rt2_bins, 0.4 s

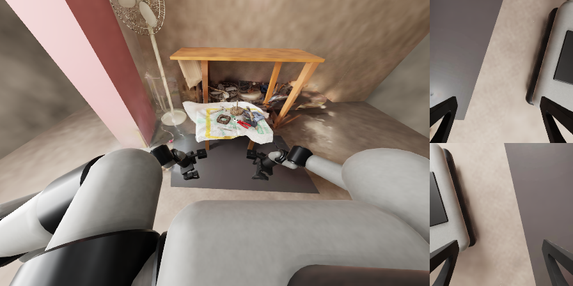R 398 -153 164, 11 40 -91, 96 -27 -1, 89. L 400 155 166, 11 -41 -90, -96 -26 0, 89. Base. Camera 63 60 717, 69 -1 -72, 0 -100 1

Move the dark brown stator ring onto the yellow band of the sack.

0 128 128 128 128 128 128 3 128 128 128 128 128 128 2 143 126 128
